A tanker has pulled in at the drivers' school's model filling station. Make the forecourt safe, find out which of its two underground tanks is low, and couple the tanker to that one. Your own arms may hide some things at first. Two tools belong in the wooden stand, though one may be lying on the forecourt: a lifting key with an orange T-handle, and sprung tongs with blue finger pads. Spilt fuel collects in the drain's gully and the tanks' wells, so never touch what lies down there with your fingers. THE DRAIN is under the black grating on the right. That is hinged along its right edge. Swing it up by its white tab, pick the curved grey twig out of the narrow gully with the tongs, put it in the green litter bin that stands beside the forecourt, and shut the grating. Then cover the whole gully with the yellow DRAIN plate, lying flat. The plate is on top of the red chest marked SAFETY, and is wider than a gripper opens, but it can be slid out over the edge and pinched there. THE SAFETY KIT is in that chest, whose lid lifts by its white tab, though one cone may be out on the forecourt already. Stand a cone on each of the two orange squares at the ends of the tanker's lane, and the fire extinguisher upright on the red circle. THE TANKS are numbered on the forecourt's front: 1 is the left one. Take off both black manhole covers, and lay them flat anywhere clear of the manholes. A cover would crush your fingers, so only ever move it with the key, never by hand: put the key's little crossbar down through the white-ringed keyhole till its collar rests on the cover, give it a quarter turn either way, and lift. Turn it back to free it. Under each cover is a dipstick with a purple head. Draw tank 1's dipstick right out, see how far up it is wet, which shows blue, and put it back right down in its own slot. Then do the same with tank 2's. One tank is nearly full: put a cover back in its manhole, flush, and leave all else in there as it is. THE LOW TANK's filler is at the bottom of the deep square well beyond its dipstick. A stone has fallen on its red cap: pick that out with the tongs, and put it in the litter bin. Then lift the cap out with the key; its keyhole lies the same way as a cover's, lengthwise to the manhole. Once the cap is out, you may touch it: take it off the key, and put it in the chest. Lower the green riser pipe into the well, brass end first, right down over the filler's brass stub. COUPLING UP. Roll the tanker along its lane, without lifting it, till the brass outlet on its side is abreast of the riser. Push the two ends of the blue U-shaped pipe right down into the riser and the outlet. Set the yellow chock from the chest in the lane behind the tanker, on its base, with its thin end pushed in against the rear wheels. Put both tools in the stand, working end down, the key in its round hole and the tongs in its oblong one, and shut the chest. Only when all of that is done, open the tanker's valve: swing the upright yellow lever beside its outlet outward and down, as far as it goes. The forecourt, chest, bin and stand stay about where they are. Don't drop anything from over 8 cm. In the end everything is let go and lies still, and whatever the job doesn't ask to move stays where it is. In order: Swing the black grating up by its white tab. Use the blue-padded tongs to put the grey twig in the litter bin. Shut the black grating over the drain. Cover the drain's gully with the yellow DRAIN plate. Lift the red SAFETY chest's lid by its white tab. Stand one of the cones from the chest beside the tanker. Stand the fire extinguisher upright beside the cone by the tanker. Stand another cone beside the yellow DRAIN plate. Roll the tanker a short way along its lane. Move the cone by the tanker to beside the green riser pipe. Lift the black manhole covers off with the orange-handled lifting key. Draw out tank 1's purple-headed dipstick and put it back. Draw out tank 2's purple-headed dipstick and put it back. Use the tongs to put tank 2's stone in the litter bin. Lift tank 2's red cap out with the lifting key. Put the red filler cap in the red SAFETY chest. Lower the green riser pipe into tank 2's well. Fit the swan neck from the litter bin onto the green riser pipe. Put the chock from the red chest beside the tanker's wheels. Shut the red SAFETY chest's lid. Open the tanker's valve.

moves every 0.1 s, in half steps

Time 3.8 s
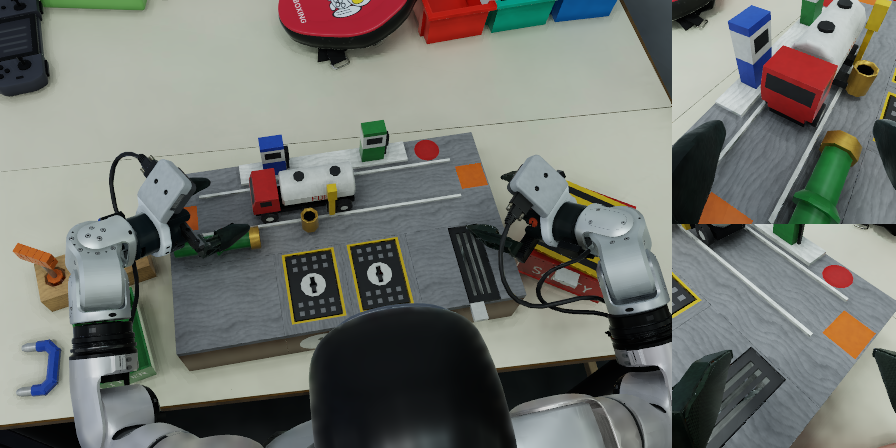C563 R543681353436553555559489580082e579667283 L461678350570541558565496424082e438667279

R500504472502502502500 L486478488498494502500
R499508441503504507500 L471454476498488502500
R496500447505504507500 L475454478498488500500
R492490456507502507500 L468458471500490498500
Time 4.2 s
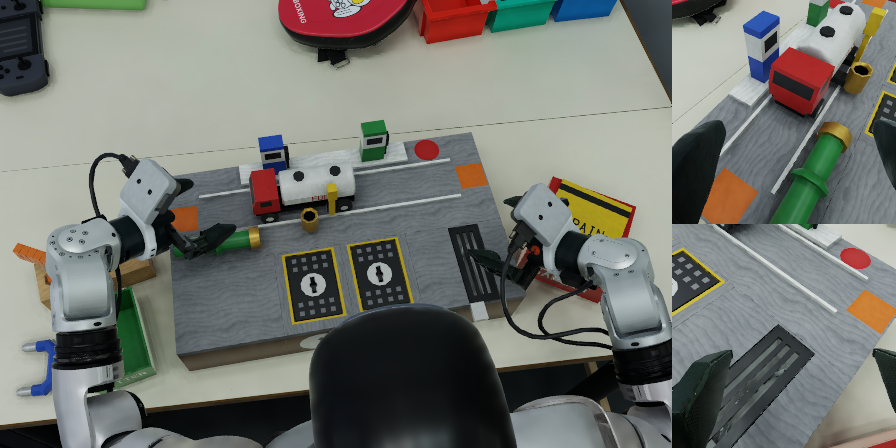C563 R544683345436552557561489578082e579669275 L456673347566544561569496428082e435666276

R494494457505502507500 L453470461500488498500
R495502451503504508500 L446470454500488500500
R493500452505504509460 L448472454500488500500
R493500450507504509460 L443474451500488500500
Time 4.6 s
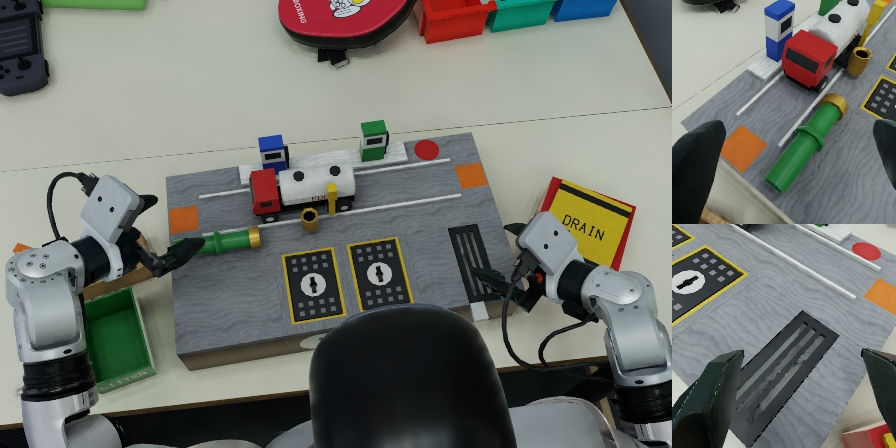C563 R544684338436549559564491576068e578671267 L448670340561546565575495433082e432664270

R494500459505502507460 L453480461500490500500
R494500459507502507460 L453482461502488500500
R492504456507504507463 L450486458502484500500
R493510450507506509480 L440488453500482502500
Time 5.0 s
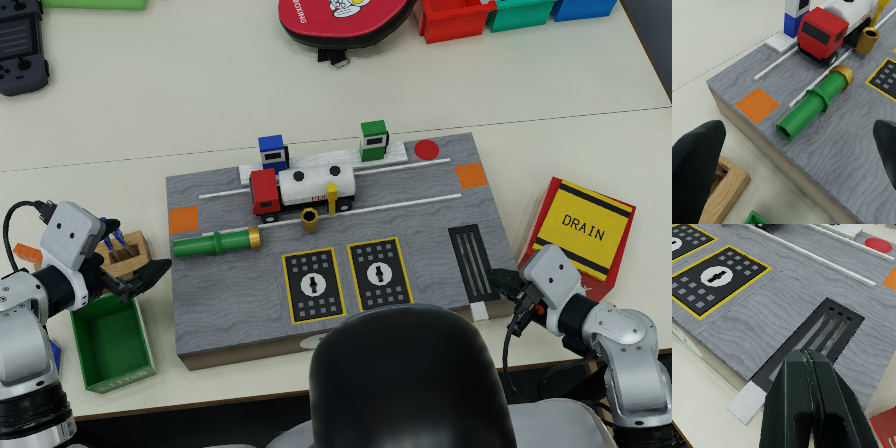C563 R543685328435543563567493574001e574672255 L437670331554548569581494442082e430663262

R495508455507506507500 L442486455502482502500
R498510459507506505500 L447488460502482502500
R498512461505504505500 L449494462500480502500e497484455
R495514463505504505500 L452496467499480504500e496482459
